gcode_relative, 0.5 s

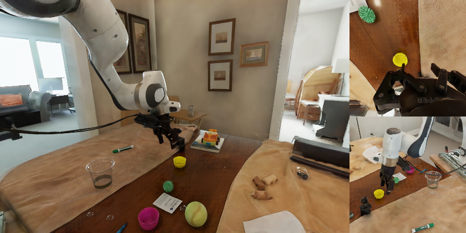R 657 125 92, 19 0 -98, -5 100 -1, 80. Camera 204 -449 435, 63 73 -27, 75 -66 -1

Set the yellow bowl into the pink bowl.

G91 G1 X14.4 Y-37.6 Z-3.5 A0.1 B5.1 C0.7 S80.0
